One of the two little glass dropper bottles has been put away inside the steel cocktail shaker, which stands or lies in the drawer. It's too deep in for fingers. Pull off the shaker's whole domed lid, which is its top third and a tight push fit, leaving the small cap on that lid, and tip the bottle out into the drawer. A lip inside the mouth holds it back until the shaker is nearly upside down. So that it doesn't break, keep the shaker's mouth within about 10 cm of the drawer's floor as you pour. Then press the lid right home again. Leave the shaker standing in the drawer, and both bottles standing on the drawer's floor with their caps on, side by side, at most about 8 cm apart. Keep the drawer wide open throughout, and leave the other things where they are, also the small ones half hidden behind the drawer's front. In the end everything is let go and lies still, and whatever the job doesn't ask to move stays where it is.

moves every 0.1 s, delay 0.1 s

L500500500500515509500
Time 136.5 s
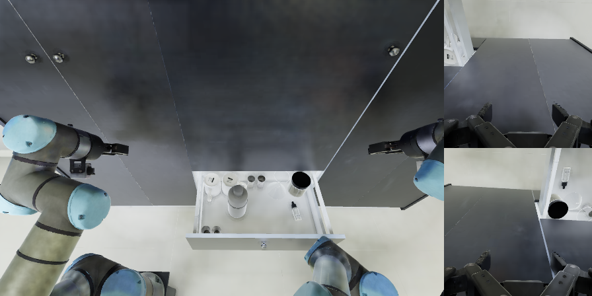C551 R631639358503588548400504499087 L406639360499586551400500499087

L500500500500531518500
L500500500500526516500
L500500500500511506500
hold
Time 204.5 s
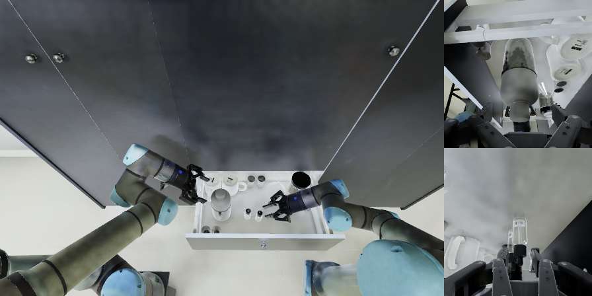C551 R544720339422563495506500400039 L485686346572569494509500600087

R509454499501500483500
R507466499500500488500
R503486499500499495500
R501494500
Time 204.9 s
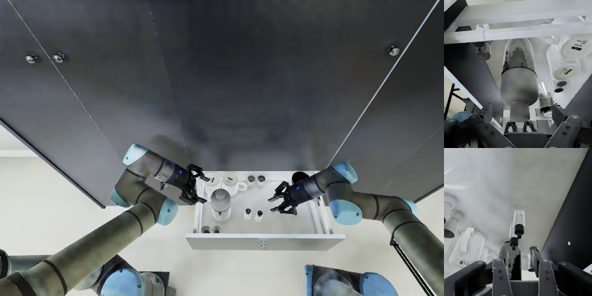C551 R547704339436576496506500400039 L485686346572569494509500600087

hold
hold
hold
hold
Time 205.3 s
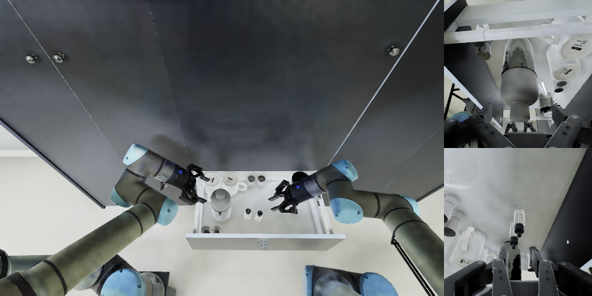C551 R547703339436577496507500400038 L485686346572569494509500600087

hold
hold
hold
hold
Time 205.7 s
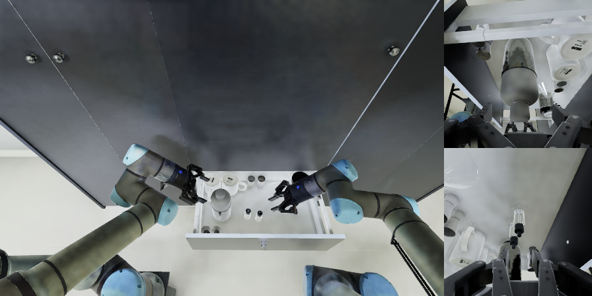C551 R547704339436577496507500400038 L485686346572569494509500600087

hold
hold
hold
hold
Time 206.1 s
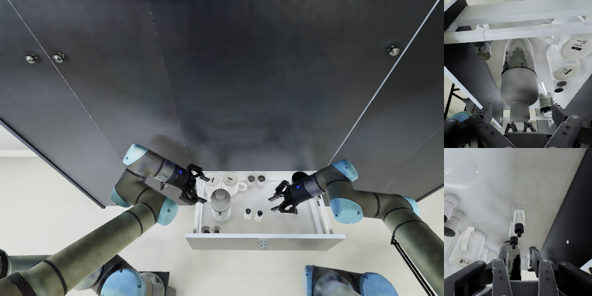C551 R547704339436577496507500400038 L485686346572569494509500600087

hold
hold
hold
hold
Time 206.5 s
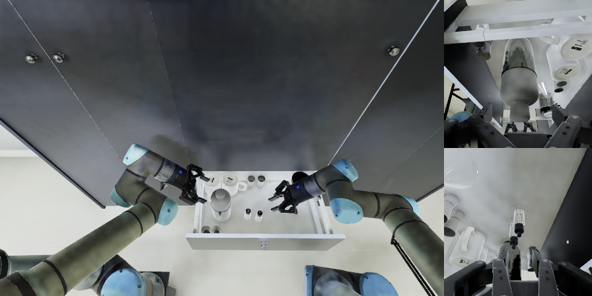C551 R547704339436577496507500400038 L485686346572569494509500600087

done
